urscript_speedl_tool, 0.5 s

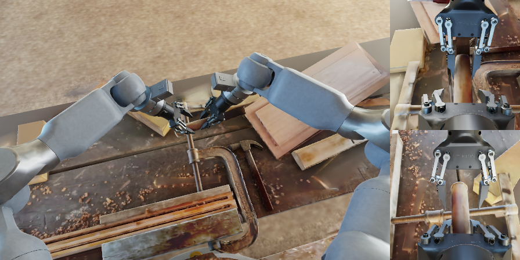R 24 794 447, -47 88 -6, -13 0 99, 34. L -10 798 446, 58 81 9, 13 1 -99, 65. Camera 965, 0 88 47, 100 0 0

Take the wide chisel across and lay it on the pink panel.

speedl(in_tool([-0.029, 0.000, -0.017, -0.01, 0.02, 0.02]), a=5) # right
rq_move(255) # right
speedl(in_tool([0.005, 0.001, -0.045, 0.00, 0.00, 0.00]), a=5) # left
rq_move(90) # left
